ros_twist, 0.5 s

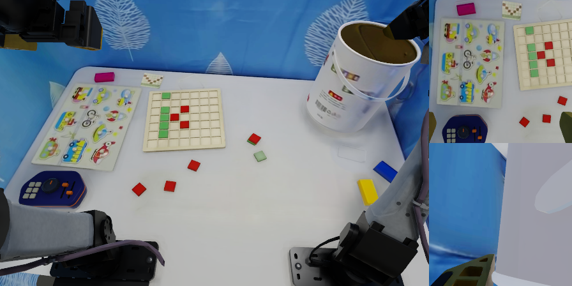R 471 -368 206, 45 48 -75, -72 69 0, 8. L 268 269 307, 46 -1 -89, 0 -100 1, 94. Camera -81 6 554, 55 3 -83, 4 -100 -1

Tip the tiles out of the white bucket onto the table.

right_twist: {linear: {x: 0.003, y: -0.002, z: 0.000}, angular: {x: 0.00, y: 0.00, z: 0.00}}
right_gripper: {position: 0.002}
left_twist: {linear: {x: 0.000, y: 0.000, z: 0.000}, angular: {x: 0.00, y: 0.00, z: 0.00}}
left_gripper: {position: 0.094}
